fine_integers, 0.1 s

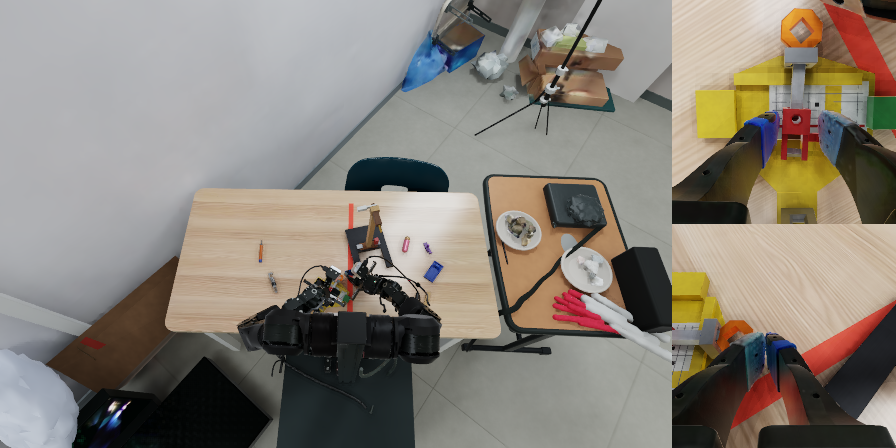R 303 13 33, 45 78 -44, 86 -50 -1, 0. L 240 64 29, 42 -26 -87, -50 -86 2, 25. Camera -160 24 1328, 46 2 -89, 4 -100 0
30261,1261,3326,-19855,-11364,-12351,0,23992,6405,2945,27996,-7507,7416,2526

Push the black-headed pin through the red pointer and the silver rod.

29522,-1769,5577,-21280,-10372,-11666,4000,23480,6752,4282,28125,-7525,7226,3283
